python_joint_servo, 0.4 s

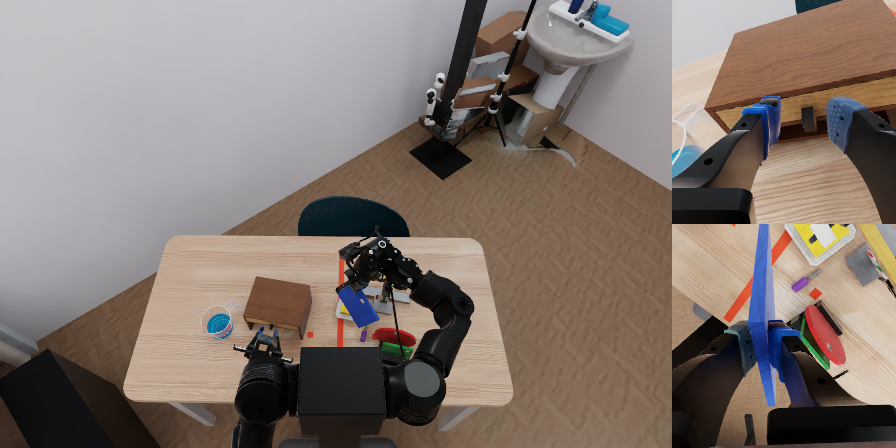R joints 82 32 -71 88 82 -16 -89, 299 -43 288, -7 18 -98, 62 -76 -18, 8. L joints 27 -12 -9 86 7 -7 -27, 235 210 128, 97 -7 -22, -14 -94 -31, 32. Camera -180 -2 1279, 57 1 -82, 1 -100 -1
right.servo_j([1.426, 0.552, -1.234, 1.535, 1.432, -0.273, -1.558])
right.gripper.move(0.008)
left.servo_j([0.476, -0.206, -0.154, 1.501, 0.129, -0.119, -0.478])
left.gripper.move(0.032)

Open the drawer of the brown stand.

right.servo_j([1.550, 0.699, -1.385, 1.604, 1.460, -0.075, -1.561])
right.gripper.move(0.000)
left.servo_j([0.469, -0.228, -0.185, 1.551, -0.008, -0.269, -0.259])
